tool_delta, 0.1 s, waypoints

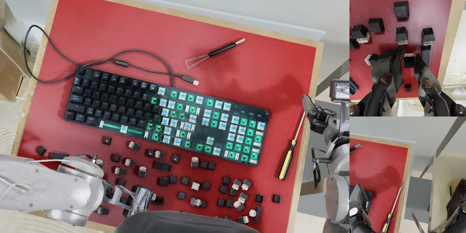R 312 1067 214, 4 57 82, 100 -1 -4, 121. L -167 1188 30, 0 100 0, -32 0 -95, 12. Camera 1222, 0 99 16, 100 0 0

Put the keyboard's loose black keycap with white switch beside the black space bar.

L500500514500500501497
